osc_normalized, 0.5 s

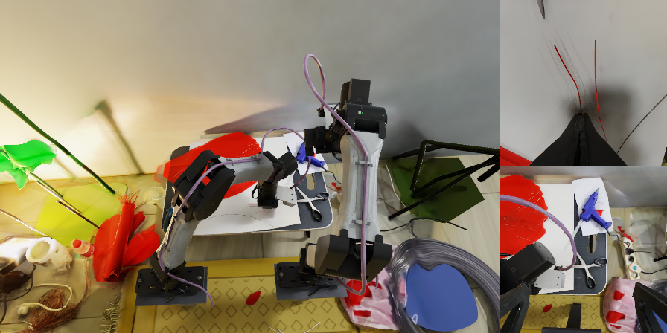R 270 -248 321, 47 3 -88, 3 -100 -1, 90. L 246 -97 26, 0 1 -100, -99 10 0, 0. Camera -180 -35 902, 56 -1 -83, -4 -100 -2

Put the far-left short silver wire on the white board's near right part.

[0.000, 0.000, 0.000, 0.000, 0.000, 0.000, -1.00, -0.002, 0.004, -0.003, 0.000, 0.000, 0.000, 1.00]
